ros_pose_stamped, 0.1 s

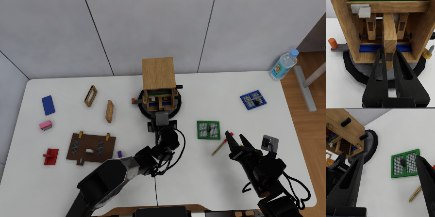R 285 -258 178, 93 19 -32, -2 -82 -57, 66. L 429 -15 94, 98 3 -20, 3 -100 0, 12. Camera 72 -12 879, 42 -1 -91, -5 -100 -1
right_pose: {position: {x: 0.2854, y: -0.2579, z: 0.1779}, orientation: {x: -0.792, y: 0.176, z: -0.534, w: 0.238}}
right_gripper: {position: 0.0664}
left_pose: {position: {x: 0.4288, y: -0.0152, z: 0.0942}, orientation: {x: -0.773, y: -0.010, z: -0.634, w: 0.010}}
left_gripper: {position: 0.0120}

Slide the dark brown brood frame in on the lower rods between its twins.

right_pose: {position: {x: 0.2854, y: -0.2580, z: 0.1778}, orientation: {x: -0.792, y: 0.176, z: -0.534, w: 0.239}}
right_gripper: {position: 0.0673}
left_pose: {position: {x: 0.4347, y: -0.0153, z: 0.0943}, orientation: {x: -0.773, y: -0.011, z: -0.634, w: 0.010}}
left_gripper: {position: 0.0000}
